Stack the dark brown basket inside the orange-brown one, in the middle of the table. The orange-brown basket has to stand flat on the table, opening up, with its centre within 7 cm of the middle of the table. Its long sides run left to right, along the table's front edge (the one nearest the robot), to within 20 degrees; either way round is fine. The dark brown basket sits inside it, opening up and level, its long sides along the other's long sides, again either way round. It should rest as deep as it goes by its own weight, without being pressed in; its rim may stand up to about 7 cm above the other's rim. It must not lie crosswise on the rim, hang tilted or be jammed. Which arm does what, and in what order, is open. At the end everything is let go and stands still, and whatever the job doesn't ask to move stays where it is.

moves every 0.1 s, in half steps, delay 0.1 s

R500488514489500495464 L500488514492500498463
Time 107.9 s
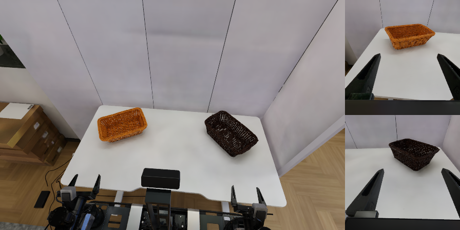C548 R576681312508498600600501492099 L407683324502504600600495499098

R500476529482500491464 L501474530483500497463
R501474550475498488477 L503472554476500497477
R500480563472496488500 L503478568475498495495
R499490562474494491500 L505488564476500497500
R497496563477494491500 L499496566478498496500
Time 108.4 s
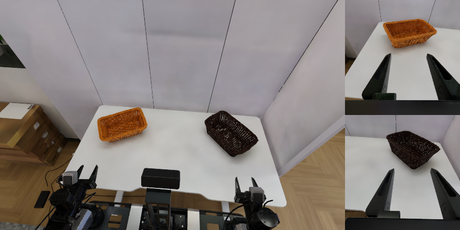C548 R576677324506517598599490496063 L408678336502521598600493499062

R500500568479496490500 L493498571479496495500
R498504572476494490500 L487504577478494496500
R495510571474492491500 L492510576478496493500
R496512573477490491500 L490514577477496491500
R495514574477490491500 L487516577478496493500
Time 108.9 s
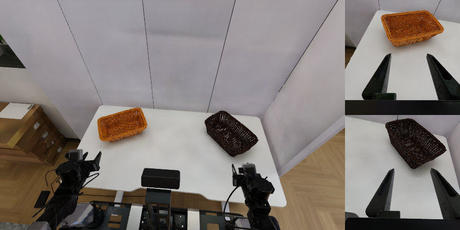C548 R575678340502535594598481505063 L406680353501537593599489503062

R498518572477492491500 L483518575480494492500
R497520570477490491500 L482522573479494490500
R496524568477490494500 L481524571479496490500
R496528568477490494500 L476526572480496489500
R496530568478490493500 L473528570480494489500
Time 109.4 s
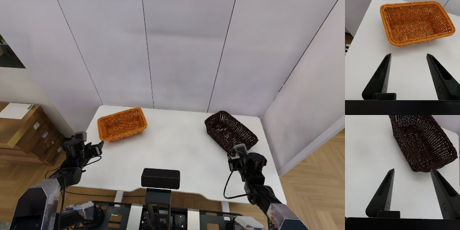C548 R574683356499552585595475517063 L403685370501552585598483509062

R498530567478490493500 L471530568480494489500
R496532566477490494500 L472530565480494489500
R496532566478488496500 L469532565479494488500
R496534566479488495500 L469534565479494488500
R498536564477488494500 L466536564479492488500
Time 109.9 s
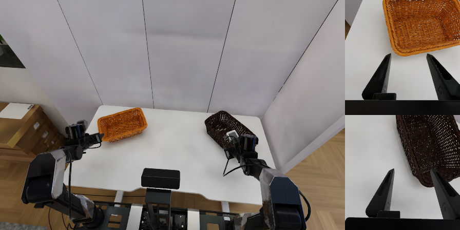C548 R574691371495567574592474531063 L396693385503567575596477517062

R496534558475488495500 L467534559479492488500
R498524547481490496500 L474524544483494490500
R498520540482490495500 L479518536483494490500
R498520533481488496500 L480516531483494490500
R497514531483490497500 L480514531484494491500
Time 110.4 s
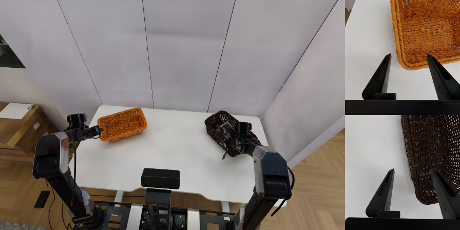C548 R574697381492580560587476543063 L391699394506577564593472525062

R499512520490494500500 L486510519488496493500
R500508517490494500500 L490506517491498494500
R499508513487494499500 L490506514490496492500
R500506517489494498500 L489508515490496492500
R499508516489492498500 L490508514488496493500
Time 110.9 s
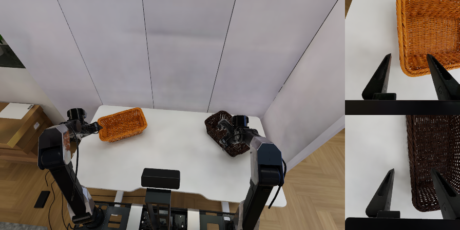C548 R573700385490586550584480551063 L389702398509583555591470530062

R499508516489492498500 L490506514489496495500
R499508516490494500500 L489506515491496494500
R499506513493496500500 L491506511492496496500
R500502507 L493502507
L498498504
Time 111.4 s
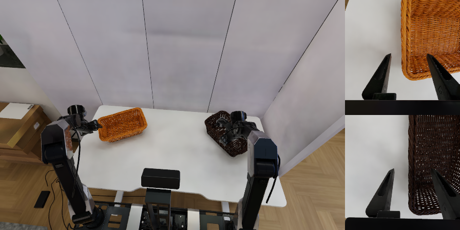C548 R573702387489590541581484557063 L387704400511587548589470535062

hold
hold
hold
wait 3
R496524515 L499524513
R490548528500498500500 L501550526502498499500
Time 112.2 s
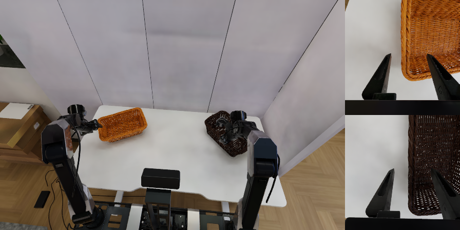C548 R573702388489590542581483557063 L387704401511587549588469535062

R487568533 L505570533
R484572530 L509576530497498499500
R489556522 L510556525
R491542516 L509540516
R495524506497500499460 L504520509500500500460
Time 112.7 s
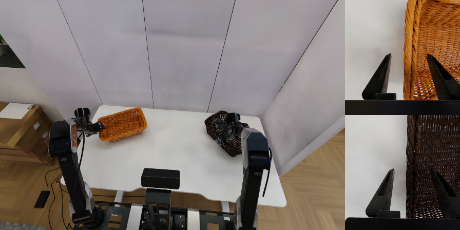C548 R571715395488590542580484558063 L387717408510587549587468537062

R496510501499500498460 L502508503500500500460
R497502499500500500460 L503502501500500500460
R497502499500500500472 L503502501500502500471
R497500499500500500485 L503502501500502500484
R497500499500500500486 L503502501500500500485
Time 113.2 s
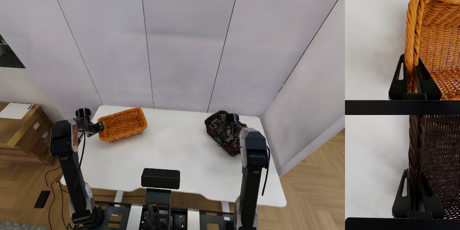C548 R571717396488590541580484558015 L388718409510587549587468537015

R497500499500500500486 L502502499498500501485
R497500499500500500486 L503500501500502500485
R497482499 L503492501
R497462499 L502482499
R500446500 L500474500
R503440508 L499468503
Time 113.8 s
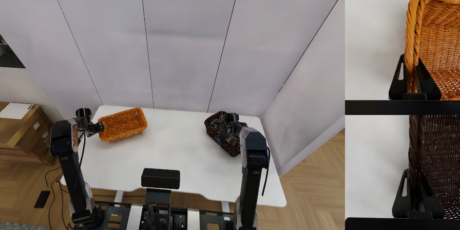C548 R570715394488592538580486559015 L388718408511587548587469538015

R502442513507500500490 L499466506
R502454511507500500490 L498466508
R503462508 L499470506
R502466506 L499474506
R503468508 L499476506
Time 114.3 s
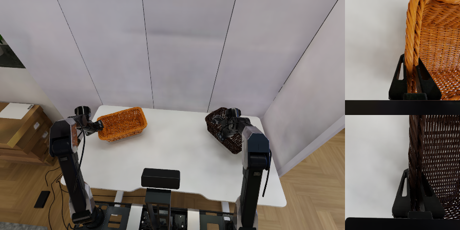C548 R570706394488591538580486559015 L388714407511588547587469538015

R503468508 L499476506
R503470508 L499476506
R503470508 L499476506
R503472508 L500478507
R503478508 L499480506
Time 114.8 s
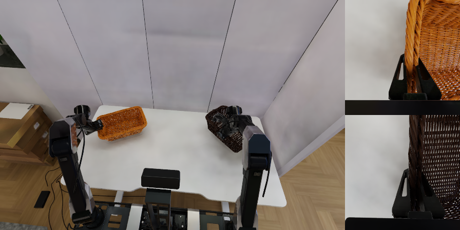C548 R570702394488591539580486559015 L388712408511588547587469538015

R503484508 L499484506
R502486506 L499484506
R503488505 L499484506
R503488505 L499486506
R503490505 L498488504
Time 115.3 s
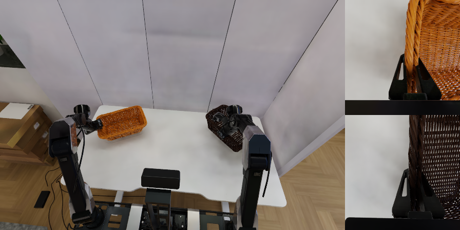C548 R570701395488591539580486559015 L388711408510587548588469537015

R501492504 L499492503
R502496503 L499496503
hold
hold
hold
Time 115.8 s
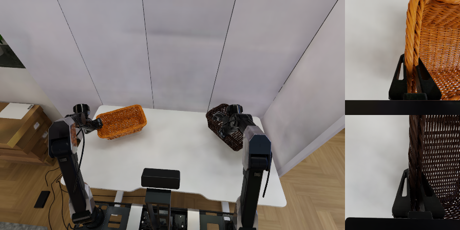C548 R570700395488591541580485558015 L388710408510587548588469537015

hold
R491492497500496500490 L522502497500504500490
R479486495500494500490 L542502493500506500490
R472482490500492500490 L565502489498512501490
R464480490500490500490 L576500487498514501490
R469482490499490498490 L567500488500512500490
R467482491500490500490 L567502488500512500490
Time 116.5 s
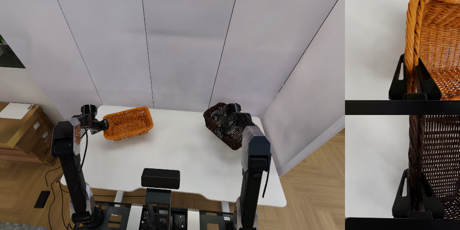C548 R565696394486591540576484563015 L401710407515587548590468529015

R466480489500490500490 L571504487498512501490
R466480489500490500490 L570504486498512501490
R464478490500488500490 L574502488500514500490
R463478489500488500490 L573500486501512502490
R464480490499490498490 L571500487501512502490
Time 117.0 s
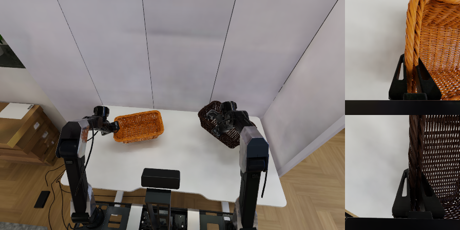C548 R558691392483590539571484569015 L418711404519587546593468521015

R463480489499488498490 L576502487500514500490
R462480490498488501490 L574502488500514500490
R464482490498488501490 L573502489499512503490
R463484492500488500490 L574504488499512503490
R462484490499488498490 L577504488500514500490
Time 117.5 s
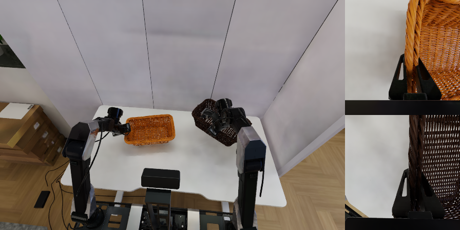C548 R551686390479590538565484574015 L434710402524587544594468511015

R460486488497488499490 L575504490500514500490
R462488490498488501490 L574504491500512500490
R462490490500488500490 L575506490499512503490
R462492490499488498490 L575508490499514503490
R456494489499486498490 L575514490500514500490
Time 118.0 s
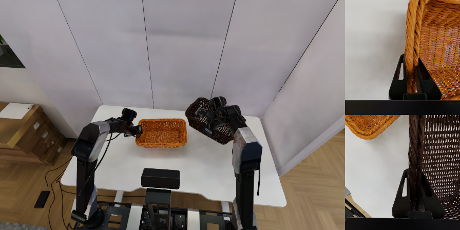C548 R542681388476590536558484580015 L454711399529587541595468500015

R454496490497486499490 L574518491500512500490
R463500489497488499490 L559518491498510501490
R459502489500486500490 L549522493499508503490
R454502486500484500490 L543526495501506502490
R447504486499482498490 L529528497
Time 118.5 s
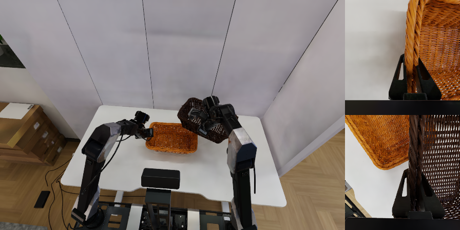C548 R534680386473590533550484585015 L467715397533586538594468492015

R447508486497482499490 L515524497
R447512486497482499490 L503516498498500501531
R448512485497484499490 L498508501499500503531
R450512483499484498490 L489486491499500503524
R450514483499482498490 L478472481498500504506
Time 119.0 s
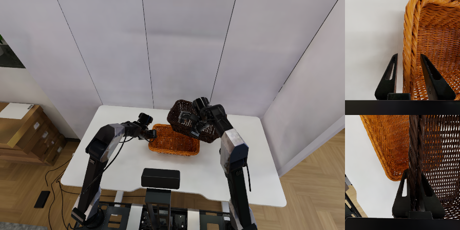C548 R521681382468590528536484592015 L470716397534586539594467491044

R454514483498484501490 L469452475
R460516484498486501490 L462444473
R468514485499488498490 L461452476
R469514483499488498490 L461452478
R466516482499488498490 L458452478
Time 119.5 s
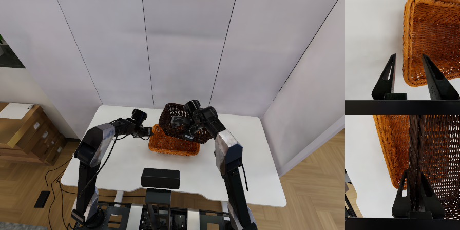C548 R512683380465590525526483595015 L464703391534586539594467490045

R469516483497490499490 L460458481
R470516482497490499490 L459452482
R472520480499488498490 L455452480
R475520481499488498490 L457454483
R478514481499490498490 L461456486
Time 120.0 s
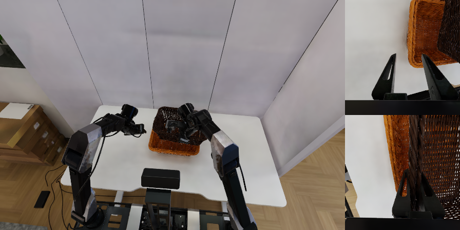C548 R506687376463591521517484597015 L455689387534586539594467490045

R481510484500492500490 L463464484
R483510485498494501490 L465470488
R488510486497494499490 L469474490
R492508491 L478486493
R492508491 L481492494
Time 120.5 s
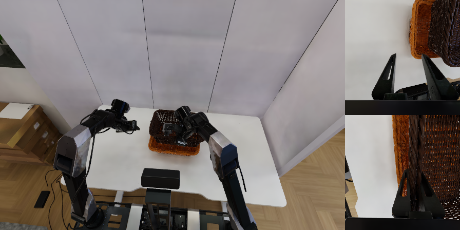C548 R503688374462590520513484598015 L449680385534586539594467490045

R490510492499496498490 L482496495
R490510492 L482494495
R492508491 L484494494
R492508491 L485496496
R492506491498496501490 L485496496
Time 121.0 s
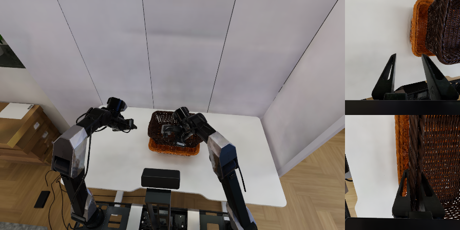C548 R502690373462590519511484598015 L447678384534586539594467490045

R493504493 L485498496
R495504493 L489502495
R497504495 L492506496
R498502497 L493508497
R498502497 L493510497
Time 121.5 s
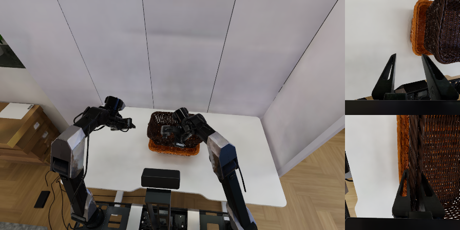C548 R501690372461590519511484598015 L445676383534586539594467490045

R498502497 L494510499
R498502497 L496510498
R499502496 L496508498
R501502497 L497506499
L497504499
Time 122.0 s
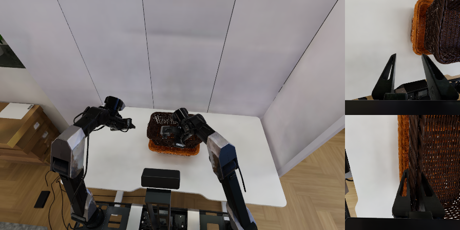C548 R501691372462591518510485598015 L445676383534586538594467490045

hold
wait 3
R496520498502502499490
R493540497
R495534493
R501534494
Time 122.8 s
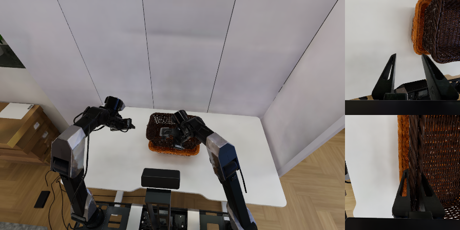C548 R500695371462590518510484598015 L445676383533586538594468491045

R499528503
R503532501
R502528499
R502520499
R503514501
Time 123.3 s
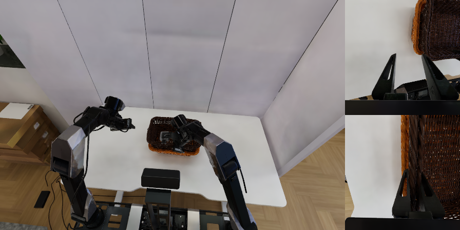C548 R499701371462590519510484598015 L445676383533586538594468491045

R501514502
R501516502
R503518501
R502516499
R503510498
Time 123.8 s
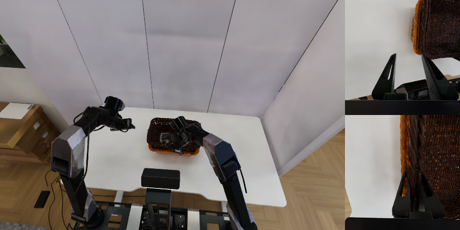C548 R499704372461590519510483598015 L445676383533586538594468491045

R503506498
R502504499
hold
R502504499
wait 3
R502502499500502500532
R502502499500502500532
